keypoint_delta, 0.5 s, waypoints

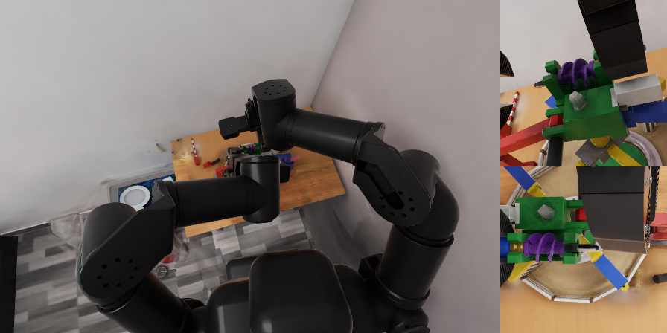R 36 726 314, 2 100 -2, -23 3 97, 19. L -69 712 272, -28 74 61, -6 62 -78, 24. Camera 908, -1 95 31, 100 1 0

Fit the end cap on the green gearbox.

R511494508503496482507501494 L500500500500503496500497504
